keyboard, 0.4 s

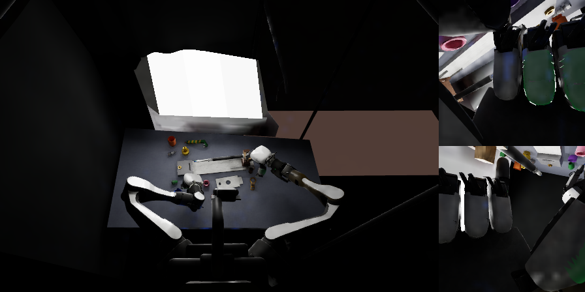R 195 1174 630, -56 82 -11, 47 21 -86, 90, tips 25 133 71, 28 16 79, 19 75 5, 35 73 -7, 50 72 -24. L -137 1255 506, 25 97 8, -27 -1 96, 65, tips 36 -124 67, 38 -34 72, 19 -76 8, 34 -74 -5, 46 -74 -24. Camera 1294, 1 84 54, 100 -1 0

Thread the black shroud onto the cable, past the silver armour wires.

R> z5 L> r1 x60 thumb 1 7 0 index 0 -6 -1
